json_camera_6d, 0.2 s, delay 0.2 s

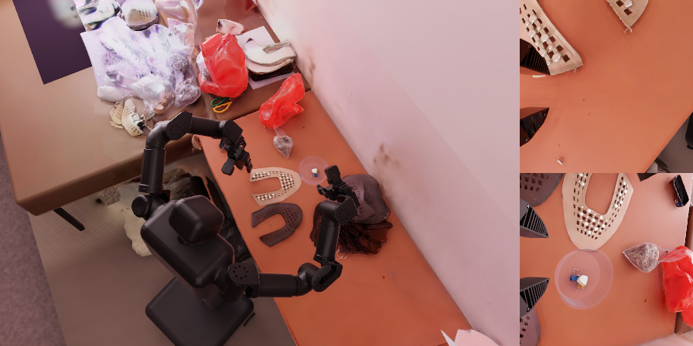R 286 52 1707, -26 -18 95, 87 -47 15, 43. L -73 -21 1930, 18 47 87, -88 -31 35, 36. Camera 1754, 0 -45 -89
{"right": {"position": [0.286, 0.052, 1.707], "rotation": [-0.419, -0.865, -0.278, 0.869, -0.470, 0.153], "gripper": 0.043}, "left": {"position": [-0.073, -0.021, 1.930], "rotation": [-0.434, 0.826, -0.359, -0.883, -0.313, 0.349], "gripper": 0.036}}

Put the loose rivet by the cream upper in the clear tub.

{"right": {"position": [0.286, 0.052, 1.707], "rotation": [-0.419, -0.865, -0.277, 0.870, -0.470, 0.152], "gripper": 0.044}, "left": {"position": [-0.152, -0.032, 1.941], "rotation": [-0.560, 0.755, -0.340, -0.828, -0.507, 0.239], "gripper": 0.036}}
